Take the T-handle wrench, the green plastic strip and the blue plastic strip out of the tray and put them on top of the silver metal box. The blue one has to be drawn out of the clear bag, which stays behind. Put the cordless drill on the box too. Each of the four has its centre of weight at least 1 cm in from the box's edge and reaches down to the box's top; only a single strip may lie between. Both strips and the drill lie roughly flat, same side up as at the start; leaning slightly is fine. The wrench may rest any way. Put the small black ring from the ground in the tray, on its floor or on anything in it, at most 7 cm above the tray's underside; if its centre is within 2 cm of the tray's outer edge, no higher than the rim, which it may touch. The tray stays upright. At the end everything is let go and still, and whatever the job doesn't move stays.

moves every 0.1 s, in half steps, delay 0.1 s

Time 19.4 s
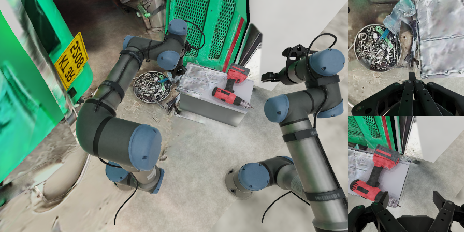C564 R610669376504588547600499493088 L500701408496600505590506457000

L494514504500500500522
L493516506499500497522
L493516506499500497508
L493514506
L494514504
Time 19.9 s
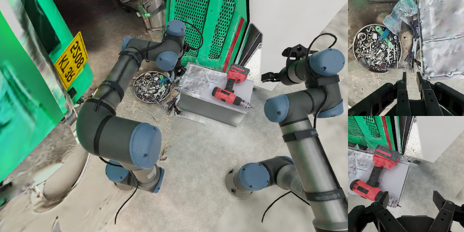C564 R610669376504588547600499493088 L498704409497600505590505457022

L494512504
L495510502
L497510503
L497508503
L497508503
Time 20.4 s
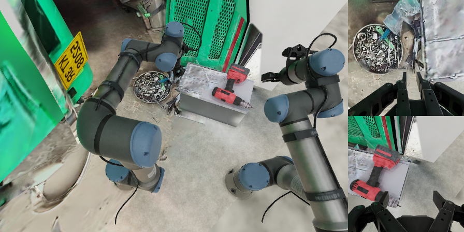C564 R610669376504588547600499493088 L498706410497600505590505457022

L497508503
L497508501
L497508501
L497506501498500499500
L497506503
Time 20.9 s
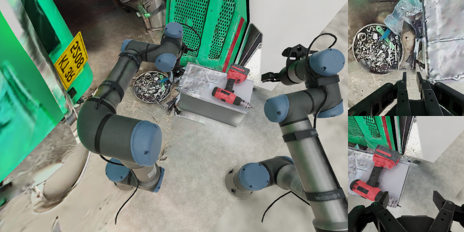C564 R610669376504588547600499493088 L497707410497600505590505457022

L497506503
L497506501
L497506501
L497506501
L497506503
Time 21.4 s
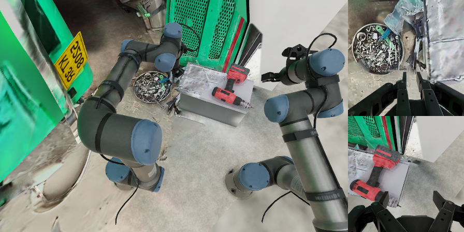C564 R610669376504588547600499493088 L496708411497600504590504456022

L497508501
L499506502
hold
hold
hold
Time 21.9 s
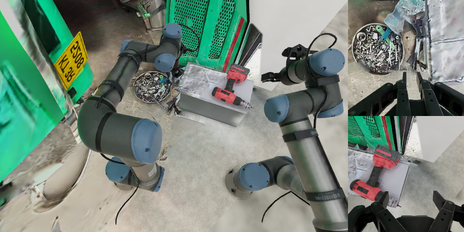C564 R610669376504588547600499493088 L496709411497600504590504456022

hold
L490552520494504493500
L464668557484510481500
L434766572476514469500
L449698546484508476500
L462630519490506483500
L485548505497502492500
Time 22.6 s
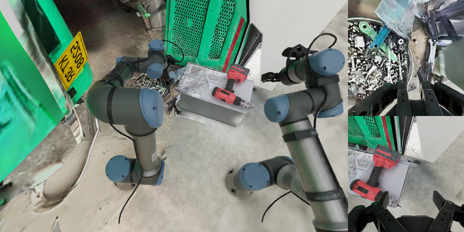C564 R610669376504588547600499493088 L487745421513599493586485451022

L488536504498502495500
hold
hold
hold
hold
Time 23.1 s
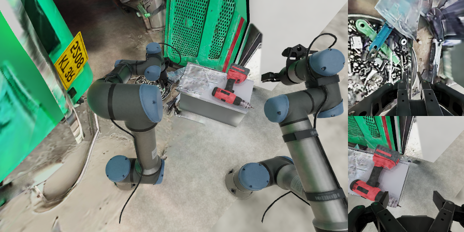C564 R610669376504588547600499493088 L486750422515598492585483451022

L503520497
L507558494501500503500
L509574493
L507550494
L503516499
hold
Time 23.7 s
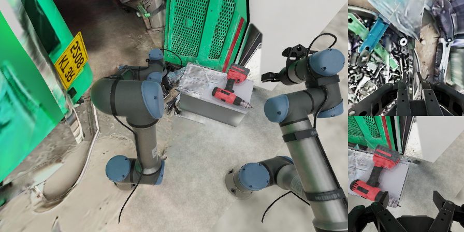C564 R610669376504588547600499493088 L487759421514599492585484451022

hold
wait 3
L500498500499498502478
L500498500499498502478
L500500500500500500479
L500500500500500500491
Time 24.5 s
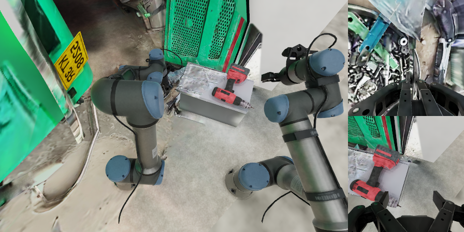C564 R610669376504588547600499493088 L487759421514599492586484451009

L500500500500500500491
L500500500500500500491
L496498494
L493496486
L489496480
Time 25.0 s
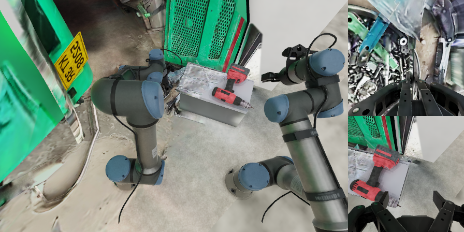C564 R610669376504588547600499493088 L487759420514599492586484451009

L487496479
L487498479
L488496482
L492496488
L491488490
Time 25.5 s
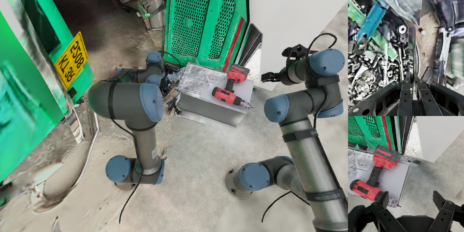C564 R610669376504588547600499493088 L484759416514599492586484451009

L492482488
L494474489
L496470494
L497466497
L497470501
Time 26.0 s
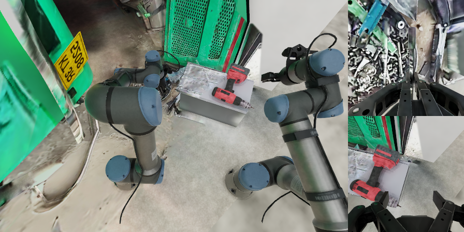C564 R610669376504588547600499493088 L483754414514599492586484451009

L497482501
L497492501
hold
hold
hold
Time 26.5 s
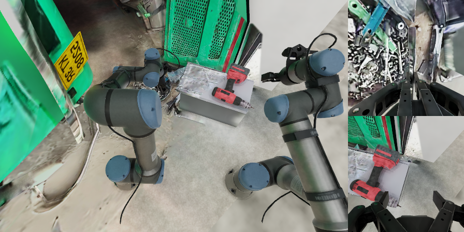C564 R610669376504588547600499493088 L483751414514599492586484451009

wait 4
L511478505501496498491
L535416514500490489491
L569332522500482478491
L591266511499478470491
L595242489498478467491
L583264471497480471491
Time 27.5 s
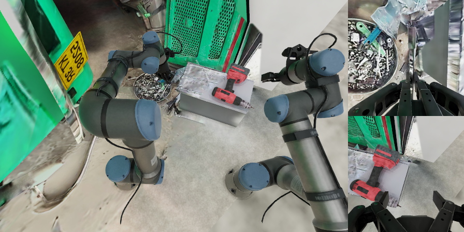C564 R610669376504588547600499493088 L497714415531595494588469463009

L557332471498486480491
L526422483497494490491
L509480495
hold
hold
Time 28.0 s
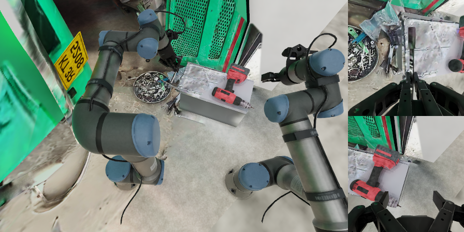C564 R610669376504588547600499493088 L504693411539592494586461468009

hold
L551518508498502495491
L664560511487506484491
L766602499477510478491
L698576490481508484491
L633554481487504490491
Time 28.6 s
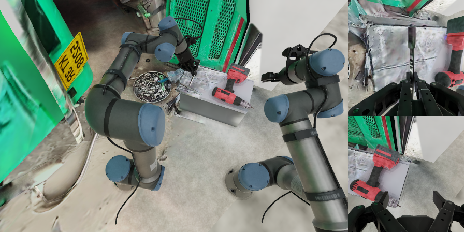C564 R610669376504588547600499493088 L539707411548586483580449469009

L549520492495502496491
L540516492
hold
hold
hold
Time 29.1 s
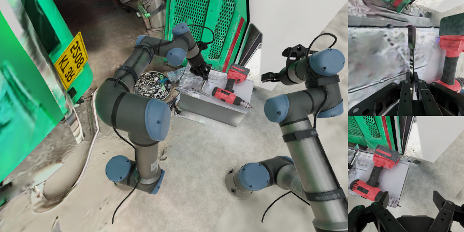C564 R610669376504588547600499493088 L545709410549585480579447469009

L499500502500500500525
L500500500500500500525
L500500500500500500525
L500500500500500500515
L500488500
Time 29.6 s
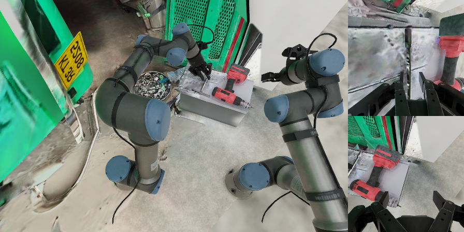C564 R610669376504588547600499493088 L545709410549585481579447469034

L500476500
L500466500
L500474500
L500488500
hold
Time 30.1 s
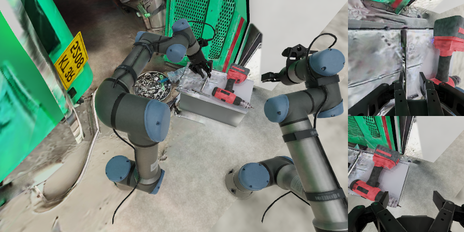C564 R610669376504588547600499493088 L545705410549585480579447469034

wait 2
L479500515
L429504551503502503500
L365506592505506504500
L323510611506508507500
L322508598505510504500
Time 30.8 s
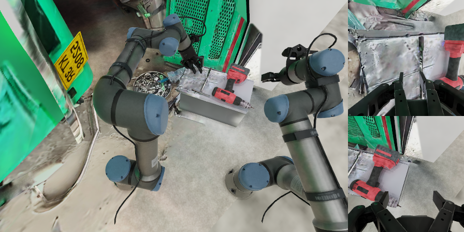C564 R610669376504588547600499493088 L525705424547586481579449466034

L370506564503506503500
L439504527
L484504507
hold
hold
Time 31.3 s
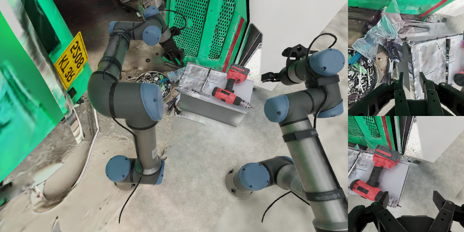C564 R610669376504588547600499493088 L509706432545587481579451463034

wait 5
L497508503502504501500
L487530512509514506500
L470562525518526509500
L456592534526536515500
L443612539532546517500
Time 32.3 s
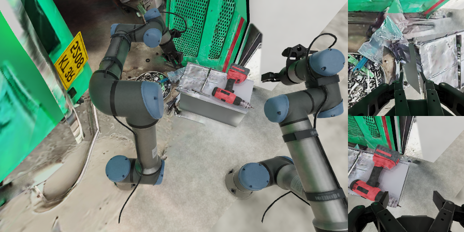C564 R610669376504588547600499493088 L505716436538591484575459448034

L434622544534552523500
L431622543533556524500
L430614540531554525500
L433602531526550526500
L442584526521544524500
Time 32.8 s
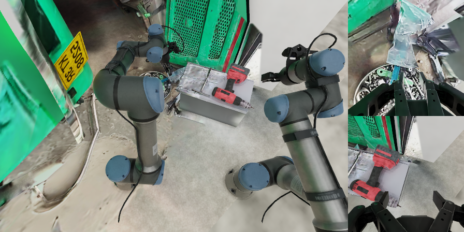C564 R610669376504588547600499493088 L489742445516599497550489414034

L454564518516534519500
L472538510510522513500
L488516504504510506500
L497504501
hold
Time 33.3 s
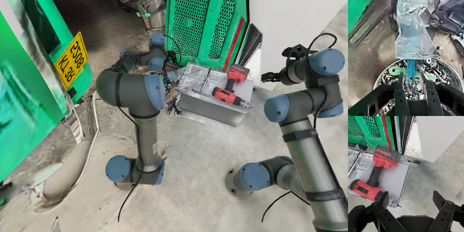C564 R610669376504588547600499493088 L482751447506600502535500407034

hold
hold
L502520501
L506558502
L506574500
L505548498
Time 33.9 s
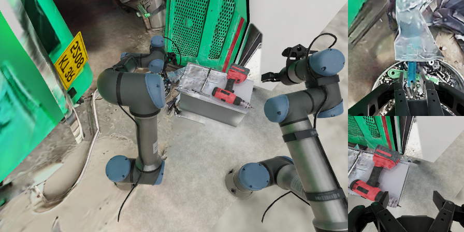C564 R610669376504588547600499493088 L483759448506600502535500406034

L502514496
L501500498
hold
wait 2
L502500501500498500466
L502498501500498500466
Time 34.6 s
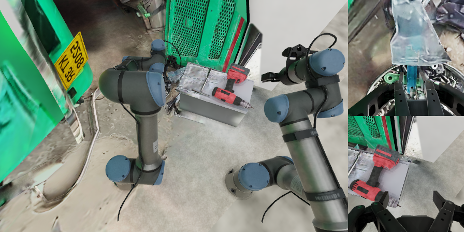C564 R610669376504588547600499493088 L483761447506600502536500407034

L500500500500500500467
L500500500500500500481
L500500500500500500481
L500500500500500500481
L489496495498500504490
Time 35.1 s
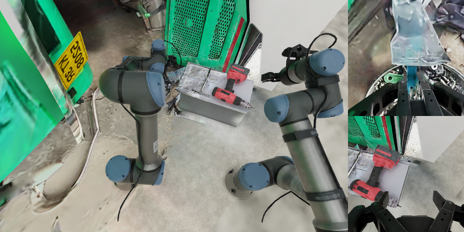C564 R610669376504588547600499493088 L483761447506600502536500407020

L478490491496500509490
L471488491495500513490
L471490492496500509490
L473492491497500507490
L469494487500500506490
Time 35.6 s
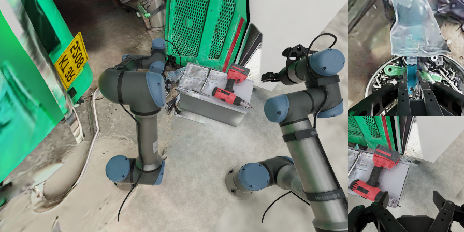C564 R610669376504588547600499493088 L478759445500600499536499407020

L469494487500500506490
L470494490498500506490
L471494491
L473496491498500506490
L473496491
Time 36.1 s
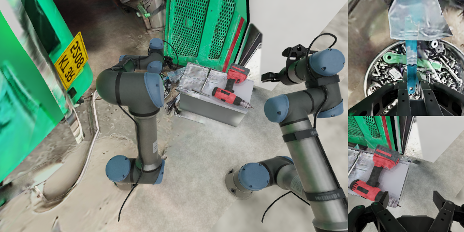C564 R610669376504588547600499493088 L472758443496600498536499407020

L477496493
L477498493498500504490
L481498494
L483498495
L487498495
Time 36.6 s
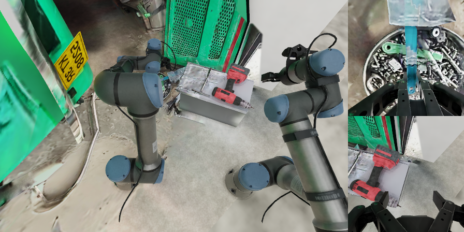C564 R610669376504588547600499493088 L468758441493600497536500407019

L489486495
L493476497499500502490
L492466499
L494466500
L496478500
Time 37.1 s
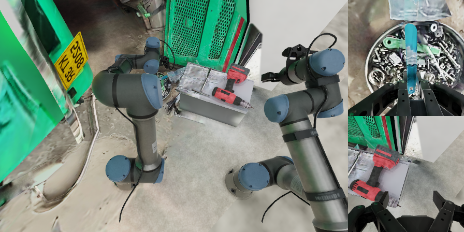C564 R610669376504588547600499493088 L466753440493600497536499407019

L496490500
hold
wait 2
L504492500499498502490
L523474501499492502490
L550444499497484501490
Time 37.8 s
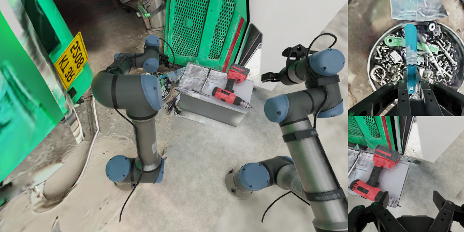C564 R610669376504588547600499493088 L467751440492600496537499407019

L574416493498474499490
L591392483496468500490
L603378471496464500490
L607368460495464502490
L601368448497464503490
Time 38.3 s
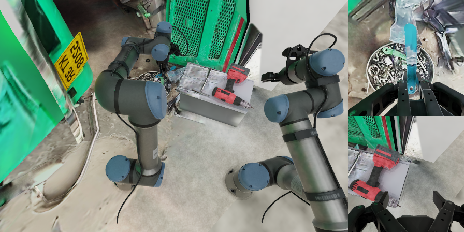C564 R610669376504588547600499493088 L487727436493599491559497419019

L593374443496466505490
L577390443496470505490
L559414451497478503490
L536444465497486501490
L518474483500494500490
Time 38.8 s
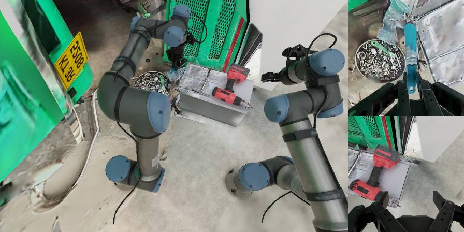C564 R610669376504588547600499493088 L503704424492599486575497434019

L506492496
hold
hold
hold
L508504497499496502490
L528512490497490501490
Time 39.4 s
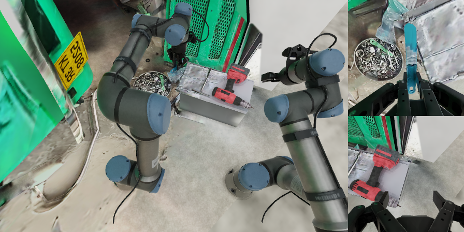C564 R610669376504588547600499493088 L504703423492599487576497435019

L556522480497480501490
L582530469496472500490
L594534461496466500490
L596538455495464502490
L587534456495466502490
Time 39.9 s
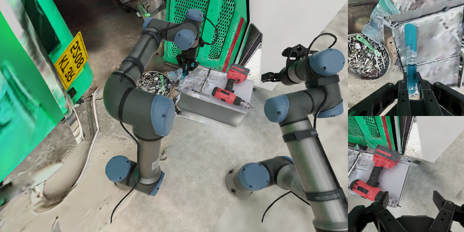C564 R610669376504588547600499493088 L520709416495598482588496453019

L572530460494472504490
L547520474495482502490
L522510488497492501490
L505504498
hold
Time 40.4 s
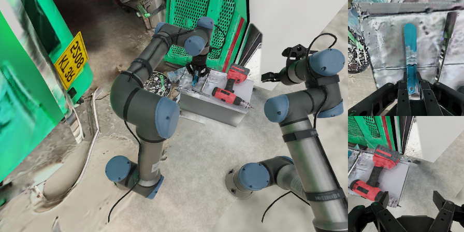C564 R610669376504588547600499493088 L530713411496598479594497465020

hold
hold
L500500500500500500517
L500500500500500500517
L500500500500500500517
L500498500500500500509
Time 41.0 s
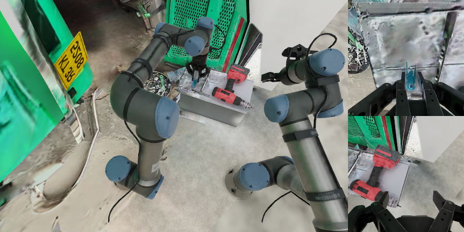C564 R610669376504588547600499493088 L530713411496598479594496465037

L500486500
L500474500
L501466503
L500476500
L500488500
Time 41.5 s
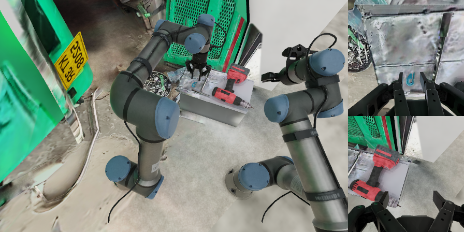C564 R610669376504588547600499493088 L530708411496598479594496465036

hold
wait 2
L464500520506486500500
L384502556519454501500
L310506580531424504500
L320506565529428503500
